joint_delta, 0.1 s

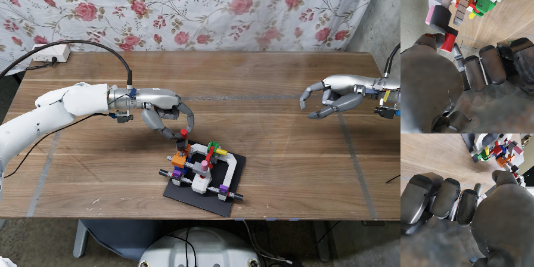R joints -42 -66 -8 -81 26 24 65, 493 -286 263, -31 66 -68, -95 -21 23, 26, tips -51 -136 238, -49 -170 238, -18 -133 140, 0 -134 138, 15 -145 126. L joints -7 48 86 -67 -20 -59 -26, 456 39 213, -49 -48 -73, 69 -72 1, 14, tips -58 152 216, -59 175 217, -27 150 121, -12 153 121, 8 162 108. Camera 32 1 866, 55 -1 -84, -1 -100 0

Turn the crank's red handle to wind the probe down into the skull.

R500500500500500500500502i500500500l500500500 L499500501500500500501517m500500500r500500500
